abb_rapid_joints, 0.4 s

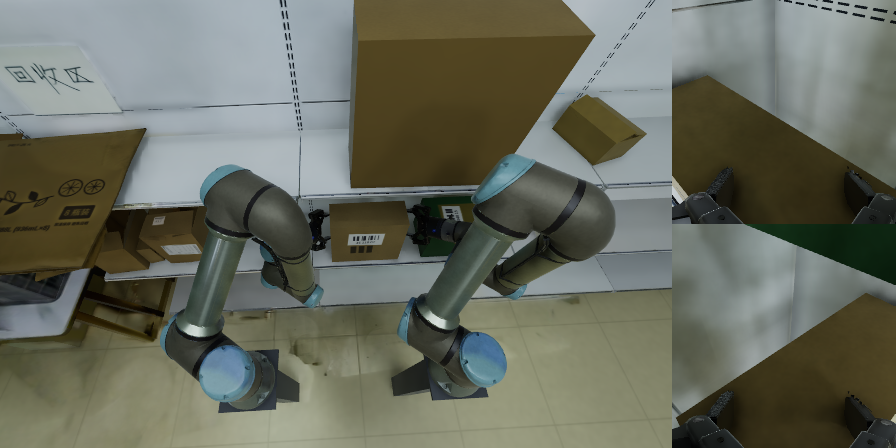R joints 52 -59 142 -177 -32 -143, 518 -245 787, 55 65 -52, -69 0 -73, 88. L joints 54 -45 136 -238 -97 67, 518 49 787, 60 -59 -54, 67 1 74, 88. Camera -87 43 1757, 53 -2 -85, -5 -100 -1
T_ROB_R: MoveAbsJ [52.5,-59.4,142.0,-177.3,-31.6,-142.8], vmax, fine, tool0;
T_ROB_R: g_MoveTo 87.6;
T_ROB_L: MoveAbsJ [53.6,-45.0,135.8,-237.9,-97.3,66.6], vmax, fine, tool0;
T_ROB_L: g_MoveTo 87.6;

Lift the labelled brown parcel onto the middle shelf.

T_ROB_R: MoveAbsJ [53.0,-57.9,141.6,-179.0,-31.5,-142.1], vmax, fine, tool0;
T_ROB_L: MoveAbsJ [53.9,-43.9,135.1,-238.6,-97.9,66.9], vmax, fine, tool0;
